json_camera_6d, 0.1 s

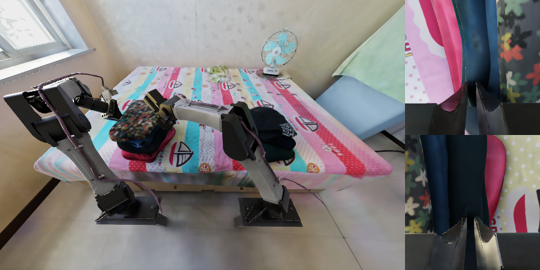R -203 -44 615, -27 2 96, 85 47 23, 9. L -456 -90 651, 43 15 89, 90 -10 -42, 10. Camera 567, 0 -67 -75
{"right": {"position": [-0.203, -0.044, 0.615], "rotation": [0.445, -0.885, 0.138, 0.854, 0.466, 0.231], "gripper": 0.009}, "left": {"position": [-0.456, -0.090, 0.651], "rotation": [-0.024, -0.984, 0.176, 0.901, -0.098, -0.423], "gripper": 0.010}}

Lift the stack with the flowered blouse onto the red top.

{"right": {"position": [-0.203, -0.039, 0.617], "rotation": [0.424, -0.894, 0.147, 0.866, 0.448, 0.224], "gripper": 0.000}, "left": {"position": [-0.456, -0.083, 0.656], "rotation": [-0.031, -0.978, 0.205, 0.897, -0.118, -0.427], "gripper": 0.000}}
